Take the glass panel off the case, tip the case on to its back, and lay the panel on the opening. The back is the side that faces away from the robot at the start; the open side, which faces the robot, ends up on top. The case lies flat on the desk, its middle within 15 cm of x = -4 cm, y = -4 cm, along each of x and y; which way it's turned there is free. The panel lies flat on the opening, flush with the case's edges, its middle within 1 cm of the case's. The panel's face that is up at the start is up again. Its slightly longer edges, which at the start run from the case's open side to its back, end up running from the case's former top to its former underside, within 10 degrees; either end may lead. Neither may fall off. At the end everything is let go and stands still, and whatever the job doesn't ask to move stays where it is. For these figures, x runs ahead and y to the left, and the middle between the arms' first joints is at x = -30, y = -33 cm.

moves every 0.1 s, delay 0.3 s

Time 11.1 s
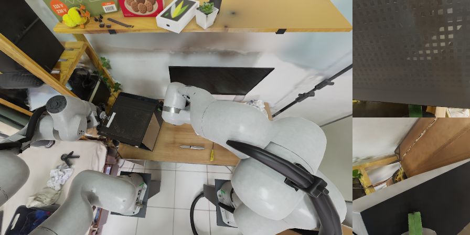C564 R463682358437562547549579463000e550572263 L381675341492594533470529409000e398572212

R497500501 L505501493498500498500
R495500501 L506501494
R493500502 L504499497
R493499503 L505500497499499500500e496504496
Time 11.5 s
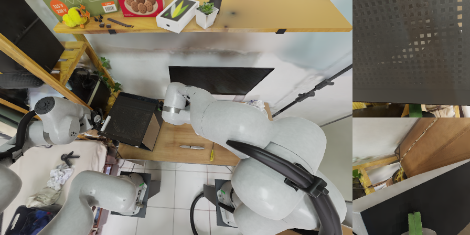C564 R463682358437562547550579463000e550572264 L380676333498597526472524407000e397576205

R494499503 L505501495499497500500e497504495
R496499505 L509500492498496499500
R498499507 L512501490498495498500
R498499510 L516501486497493497500
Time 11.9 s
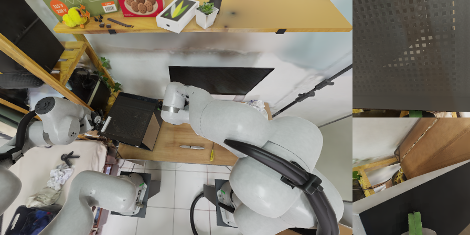C564 R463682359437562547550578463000e549573264 L381675332498597524473523406000e397577203

R498498511 L518502484496491497500
R498499511500499501500 L520502483496491497500
R498499510 L519501485496492498500
R497499506 L514501491498495498500
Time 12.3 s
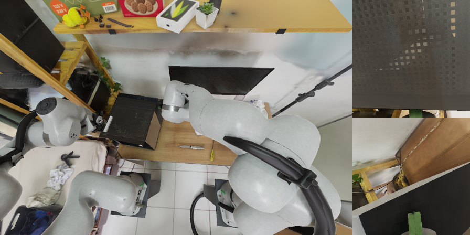C564 R463682362437562547550579463000e549573266 L384675328498598521483520404000e398578200

R496498504 L512501493499496499500
R496498504 L512501494499496499500
R496498505 L514501492498496499500e497506494
R496499504 L512501494498496498500e495506495
